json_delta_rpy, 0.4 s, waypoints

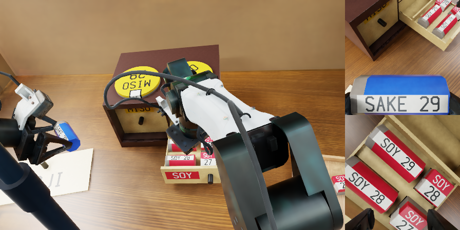R 326 -72 141, 33 17 -93, 72 -69 12, 43. L 244 201 245, 54 -51 -67, -68 -73 1, 75. Camera -116 -201 700, 66 24 -71, 18 -97 -16

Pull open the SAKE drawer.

{"right": {"position": {"x": -5.6, "y": -16.4, "z": 2.5}, "rotation": {"roll": 10.4, "pitch": -2.9, "yaw": -20.3}, "grip": 0.44}, "left": {"grip": 0.37}}
